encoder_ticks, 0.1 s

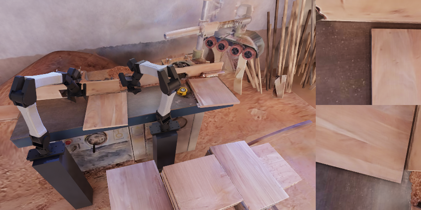R joints 26 78 64 -49 -17 -75, 285 -213 149, 26 44 -86, 92 17 36, 73. L joints -31 100 75 -42 -6 -25, 318 163 95, 39 -12 -91, -10 -99 8, 73. Camera -708 -130 927, 70 -18 -69, -25 -97 0
2344,2941,2771,1496,1859,1194,73,1690,3188,2906,1570,1981,1759,73

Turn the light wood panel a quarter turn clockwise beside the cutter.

2392,3000,2770,1439,1868,1071,73,1676,3232,2899,1594,1993,1739,73
